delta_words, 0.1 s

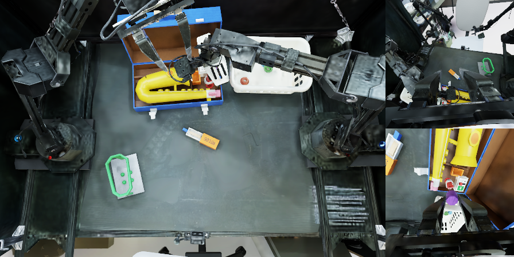R 47 712 355, -3 99 15, -35 -16 92, 31. L -42 434 238, 38 57 -73, -92 16 -36, 46. Camera 860, -2 98 22, 100 2 0

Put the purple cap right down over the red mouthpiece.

R left 1 down 11 away 3 tipnear 4 cw 1 tipright 1 close 31 L right 0 tipaway 0 open 1
